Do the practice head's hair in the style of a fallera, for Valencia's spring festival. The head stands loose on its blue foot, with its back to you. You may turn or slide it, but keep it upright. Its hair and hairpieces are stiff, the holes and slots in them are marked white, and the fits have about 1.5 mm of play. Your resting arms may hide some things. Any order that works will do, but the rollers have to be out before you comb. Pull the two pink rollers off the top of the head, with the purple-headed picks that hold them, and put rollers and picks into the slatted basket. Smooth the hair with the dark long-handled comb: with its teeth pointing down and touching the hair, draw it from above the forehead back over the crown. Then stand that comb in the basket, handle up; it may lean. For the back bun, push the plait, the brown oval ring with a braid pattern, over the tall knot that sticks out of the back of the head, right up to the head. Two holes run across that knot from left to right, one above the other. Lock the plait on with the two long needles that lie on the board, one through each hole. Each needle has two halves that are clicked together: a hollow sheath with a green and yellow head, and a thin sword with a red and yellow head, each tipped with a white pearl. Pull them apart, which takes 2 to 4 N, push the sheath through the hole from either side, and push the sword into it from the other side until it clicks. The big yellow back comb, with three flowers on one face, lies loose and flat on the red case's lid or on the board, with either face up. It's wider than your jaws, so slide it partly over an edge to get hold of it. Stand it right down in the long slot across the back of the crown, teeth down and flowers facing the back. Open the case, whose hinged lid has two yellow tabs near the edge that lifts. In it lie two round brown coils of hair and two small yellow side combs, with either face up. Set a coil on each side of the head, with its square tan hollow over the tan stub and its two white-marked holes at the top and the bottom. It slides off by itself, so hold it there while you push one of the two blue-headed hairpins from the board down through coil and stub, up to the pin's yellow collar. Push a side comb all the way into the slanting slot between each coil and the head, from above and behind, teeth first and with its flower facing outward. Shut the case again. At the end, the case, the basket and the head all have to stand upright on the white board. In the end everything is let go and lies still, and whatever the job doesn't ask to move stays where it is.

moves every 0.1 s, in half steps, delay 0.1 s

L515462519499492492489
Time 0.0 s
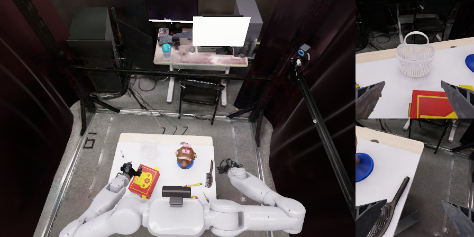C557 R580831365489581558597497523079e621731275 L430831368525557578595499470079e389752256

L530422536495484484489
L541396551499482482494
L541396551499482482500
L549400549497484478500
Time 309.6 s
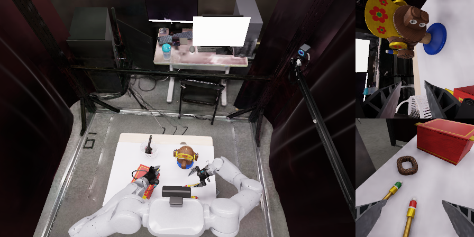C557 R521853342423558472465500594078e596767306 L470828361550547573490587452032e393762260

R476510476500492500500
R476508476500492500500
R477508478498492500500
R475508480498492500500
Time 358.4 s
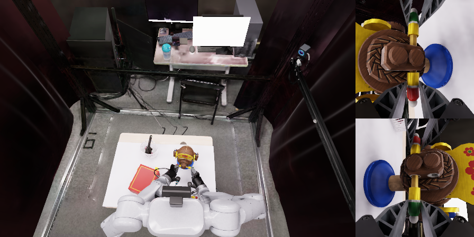C557 R524843365466522592505403525016e599772291 L502843370548547574491586451016e419788269

R484494497
R486494497
R486494497
R484494497
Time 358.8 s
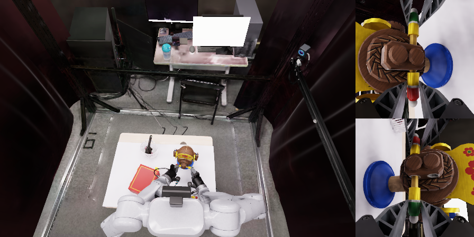C557 R524843365465521591506403525016e599773291 L502843370548547574491587451016e419788269

R484494497
R486494497
R486494497
R486494497
R484494497 L500500500500502498514
R484494497 L496500500500502500509
R484496499 L494500502500500500506
R488498501 L488502503
R490496501 L486502505
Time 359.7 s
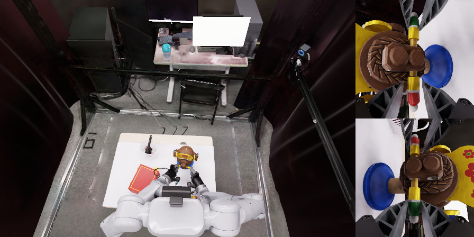C557 R523843365465521591506403525016e599773291 L502843370549547573491587451025e419787269

R492496499 L486502503
R494496500 L488502503
R494496500 L492502501
R494496500 L494502502
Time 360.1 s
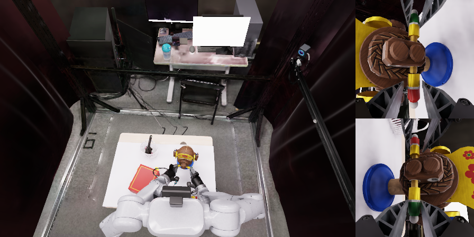C557 R522843365465521591506403525016e598773291 L500843370549547573491587451025e418787269

R494496500 L496502502
R494496500 L496502502
R494496500 L496502502
R494496500 L496502502
R494498500 L496502502
R494498500
R496498500
hold
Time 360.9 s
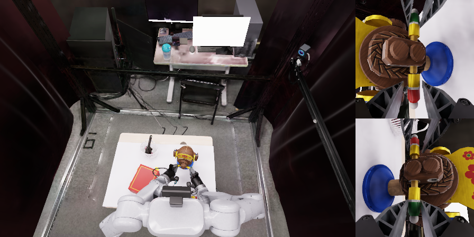C557 R522843365464521591507403525016e598773291 L500843370549547574491587451025e418787269

hold
R500498500500502500514
R500498500500502500510
R502500500500502498506
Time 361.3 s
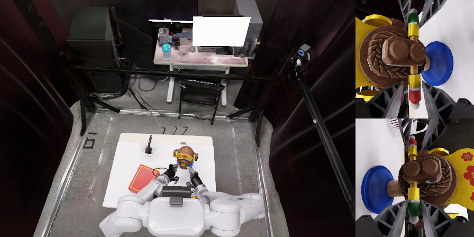C557 R520841365464519591508403524026e598773291 L500843370549547574491587451025e418787269

R510508499
R510508499
R510508501
R515506491 L495494490
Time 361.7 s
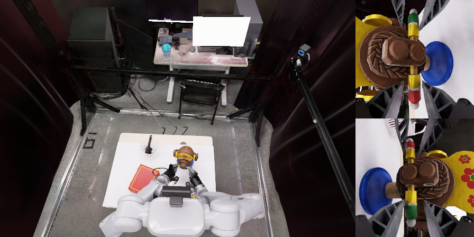C557 R520841365464519591508403524025e598773291 L500843370549547574491587451025e417787268

R517504481 L489488481
R522502477498500498500 L487484477
R521504479 L489486479
R524506478 L492492475496500500507
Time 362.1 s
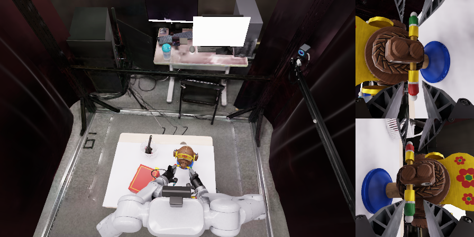C557 R521840362463519591508403523025e599773290 L497841367549547574491587451025e415785266

R524506476 L496496472490502499507
R524506476 L498498470488502499500
R524506476 L496496472490502501500
R521508481 L499498480494502502500
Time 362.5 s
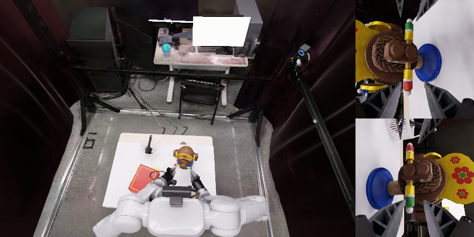C557 R523839358463519591508403523025e602771288 L496841361549552570491583445031e412783264

R525504484498502498508 L503500486492500499500
R531498484498504498508 L505506484488500499500
R535500480496504496505 L507506484488502499500
R535500480496504496500 L507508484488502501500
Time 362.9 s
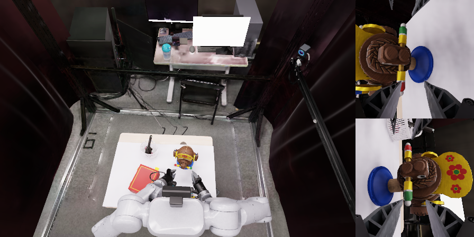C557 R526837355463518591509403523032e604769286 L496842358549557566490579439031e411782263

R535498480496504496500 L507506486490502501500
R535498480496504494500 L509504487490502499500
R527504488496504494500 L509502491492502499500
R527502488 L509500493492500499500
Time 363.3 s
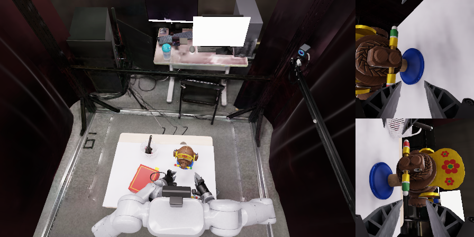C557 R530835352464519591508403524032e607765284 L497844355549562561489574433031e411782264

R531498484 L509504489490500499500
R535498480498504496500 L511504485490502499500
R535498480496504496500 L511504485490502499500
R533498480496504496500 L511504485488502499500
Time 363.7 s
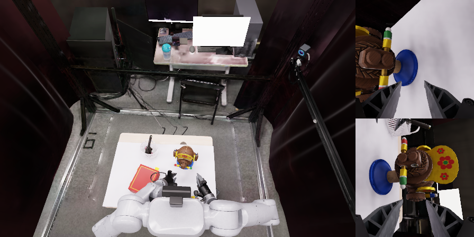C557 R533832349465519592508403523032e609763282 L497846352549567556489568428031e411782264

R535498482496504494500 L511506485488502499500
R529502486496504496500 L511502491494502500500
R520506493 L511504487490502499500
R514510497 L511510479482502499500
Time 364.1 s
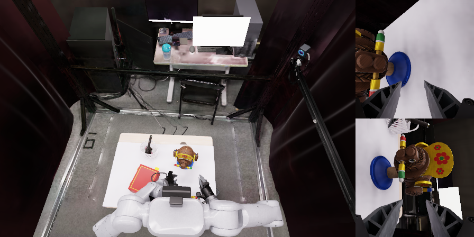C557 R537830346466520592508403524032e611759280 L498848349549571550488563423031e412783265

R514510497 L513510479482502499500
R514510497 L513510481484502501500
R510508499 L514512477482502501500
R508506499 L514512477482502499500
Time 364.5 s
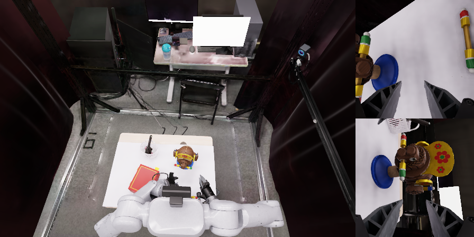C557 R537831346467520592508403524032e611759280 L500851344549577540487552415031e413784266

R508506499 L512512477482502501500
R508506499 L512512477482502501500
R508506499 L513510479482502499500
R508506499 L512512477482502501500
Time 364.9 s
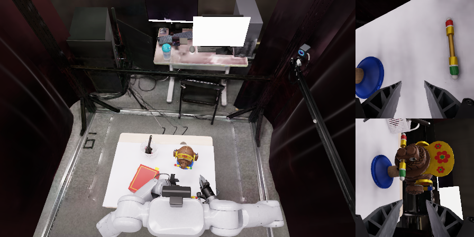C557 R538831346467521592508403524032e612759280 L502853339549582528486539409031e415785268

R506506498 L512512477482502501500
R504504498 L511512479484502499500
L509506489490502499500
L509506489490502499500
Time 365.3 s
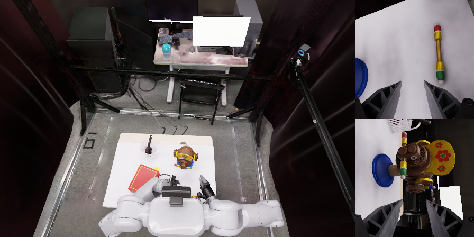C557 R538831346467521592507403525032e612759280 L503856335549585517485528405031e417787270

L509508485488502499500
L509508483488502501500
L509506485488502501500
L509506487490502499500
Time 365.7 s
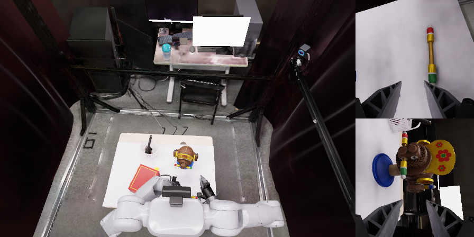C557 R538831346468521592507403525032e612759280 L504858331549587509484518403031e418788272

L507506490492500499500
L507504490492500499500
L507504490492502499500
L507504490494502500500
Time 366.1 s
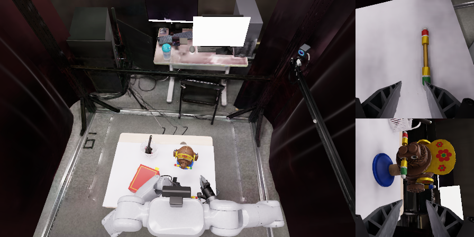C557 R539831346468521592507403525032e612759280 L505859329549587504485513402031e420788273

L507504492494502500500
L507502490494502500500
L507502492494502500500
L507502490494502500500
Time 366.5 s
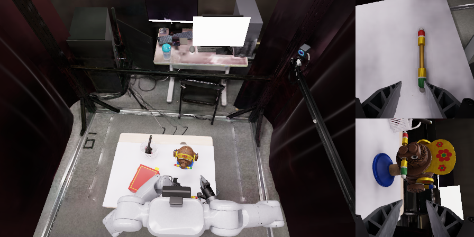C557 R539831346468521592507403525032e612759280 L505860327549587500484509402031e421789274

L507504492494500502500
L507504492494500500500
L507502492494502500500
L505502492
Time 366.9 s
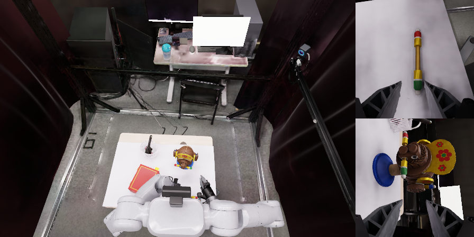C557 R539831346468521592507403525032e612759280 L506861326549587496484504401031e422789275

L506502494496502500500
L507504492494502500500
L506502494
L506498496
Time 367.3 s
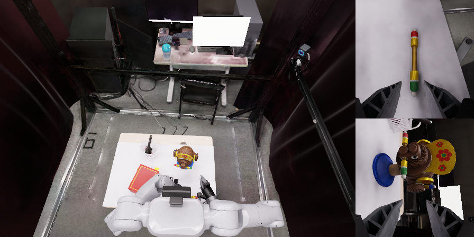C557 R539831346468521592507403525032e612759280 L506862324548587493483501401031e422790275

L504498498
L504498498
L504498498
L504498498
L504498498
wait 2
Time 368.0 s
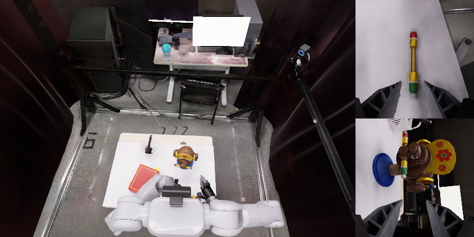C557 R539831346468521592507403525032e612759280 L507862324548587492483501401031e423790276

hold
L504516500
L506528500
L504532498498500500500
L502526500
L502516500
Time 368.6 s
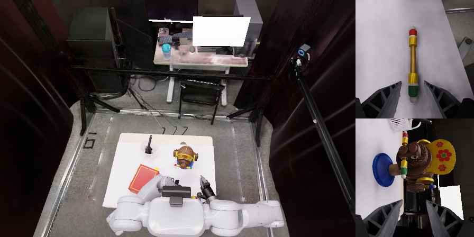C557 R539831346468521592507403525032e612759280 L508867324549587492482500402031e424791276

L502512500
L502514500
L500514500
L500514500
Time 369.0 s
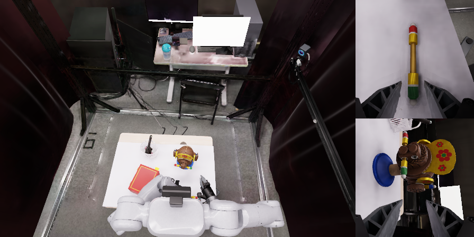C557 R539831346468521592507403525032e612759280 L508870324549587491482500402031e426791276

L500514502
L500514500
L500508500
L500504500500500502469
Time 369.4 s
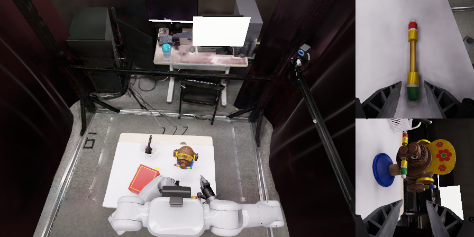C557 R539831346468521592507403525032e612759280 L508872324549587491482500402031e426791276

L500502502500500500469
L500502500500500500482
L498502500500498500485
L498500502500498500485
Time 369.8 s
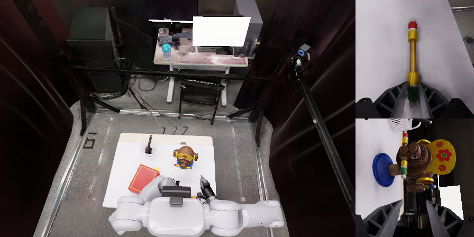C557 R539831346468521592507403525032e612759280 L509872324549587491482500402016e427791276

L498500500500498500485
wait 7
L500490502
L500478502
L500470502
L500470500502502500490
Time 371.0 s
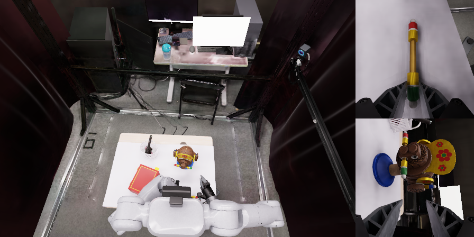C557 R539832346468521592507403525032e612759280 L509869324549587492483500401016e426791276

L500472500
L498474506506502498490
L497476512510502497490
L495476514512500497490
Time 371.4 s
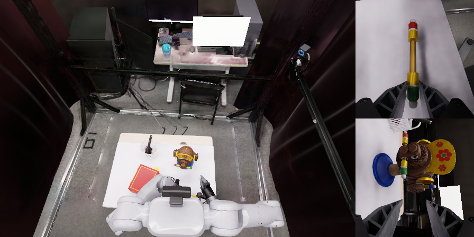C557 R539832346468521592507403525032e612759280 L508864325550587494483503402016e423790276

L495474514512500499490
L495474514512502499490
L497482510508502499490
L495486514510500499490
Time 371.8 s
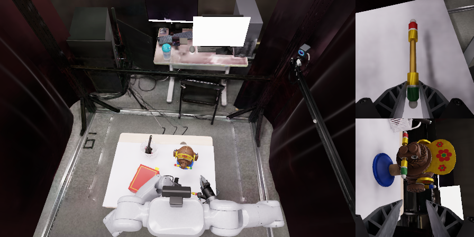C557 R539832346468521592507403525032e612759280 L508859328551586501482511402016e420789274

L493486520516500497490
L493484522518502495490
L491484519518502497490
L491484521518502497490
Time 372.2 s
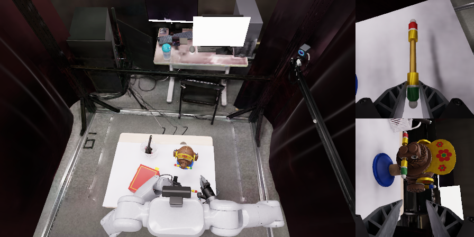C557 R539832346468521592507403525032e612759280 L507855332553584510483523404016e418787272

L493484520518502497490
L491484521518502497490
L493486520516502497490
L493486522516502497490
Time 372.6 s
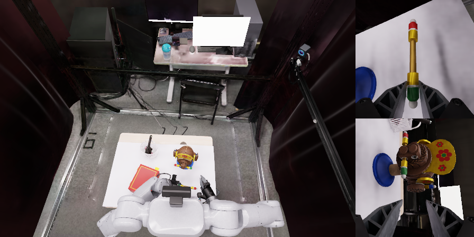C557 R539832346468521592507403525032e612759280 L505852336555581521482536408016e415785270

L493484522518502495490
L491484521518500495490
L491488517516500497490
L493486520516502497490
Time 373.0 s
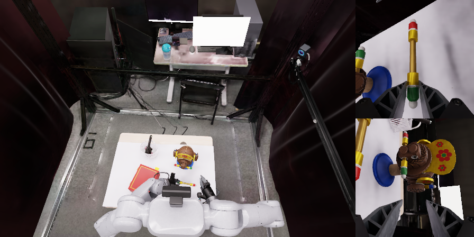C557 R539832346468521592507403525032e612759280 L504849341558575531484548414016e412784268

L493484522518502497490
L492484524520502497490
L493486518516502497490
R490500501 L493488520516502497490
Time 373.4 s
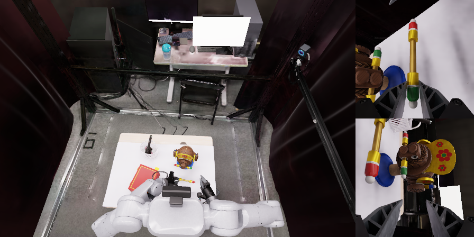C557 R539832346468521592507403525032e612759280 L502845346560569540484559421016e410782267

R482500501 L493486522518502497490
R476500498 L491486521518500497490
R478498499 L491488519516500499490
R478498499 L491490517516502499490
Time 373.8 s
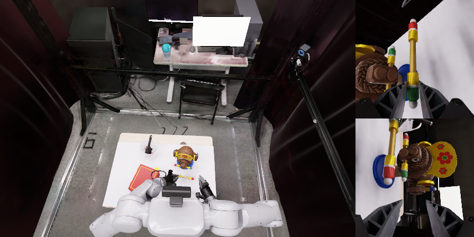C557 R536832346468522592506403525032e611760281 L501842351562562548486569429016e408780266

R476498498 L491488519516502497490
R476498498 L491490519514502497490
R478498499 L493490518514500497490
R484498497 L493494514510500499490
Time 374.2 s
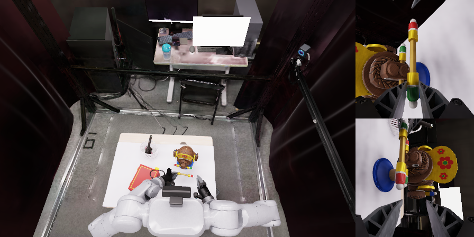C557 R533832346468522592507403525032e609762281 L500838355564554554487577438016e407779266

R484498497 L495496510508502501490
R484500499 L495492514512502499490
R484498499 L495492514512500499490
R486498499 L493496512508500499490
